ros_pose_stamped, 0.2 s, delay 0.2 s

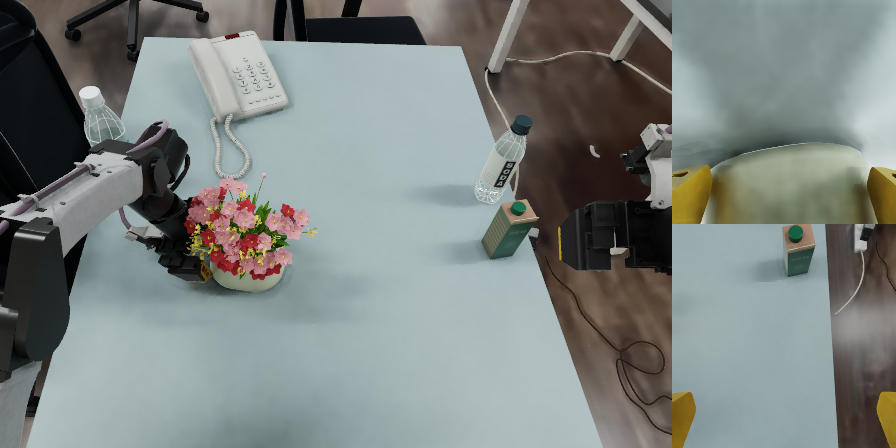R 275 -361 323, 47 -2 -88, -4 -100 0, 94. L 469 120 26, 1 -45 -89, 95 -26 14, 77. Camera 5 -8 737, 59 -10 -81, -6 -100 7
right_pose: {position: {x: 0.2751, y: -0.3615, z: 0.3232}, orientation: {x: 0.970, y: -0.020, z: 0.243, w: 0.005}}
right_gripper: {position: 0.0940}
left_pose: {position: {x: 0.4685, y: 0.1203, z: 0.0258}, orientation: {x: 0.783, y: 0.577, z: -0.135, w: 0.188}}
left_gripper: {position: 0.0773}

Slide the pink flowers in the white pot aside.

left_pose: {position: {x: 0.4485, y: 0.0675, z: 0.0370}, orientation: {x: 0.777, y: 0.589, z: -0.127, w: 0.185}}
left_gripper: {position: 0.0764}
